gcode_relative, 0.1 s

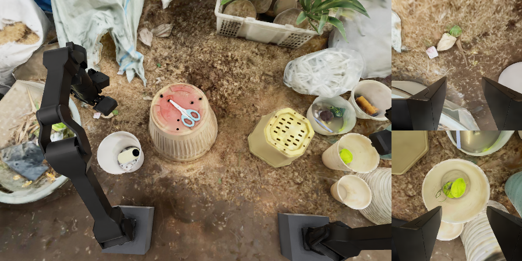R 301 -490 249, 2 -2 -100, 32 -95 2, 53. L 419 465 159, -10 10 -99, -48 -88 -4, 42. Camera 118 83 824, 32 1 -95, 5 -100 0

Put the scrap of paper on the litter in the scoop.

T1 G91 G1 X0.0 Y0.0 Z0.0 A0.0 B0.0 C0.0 S53.4
T2 G91 G1 X7.9 Y10.4 Z-11.9 A1.1 B1.8 C-8.5 S42.1
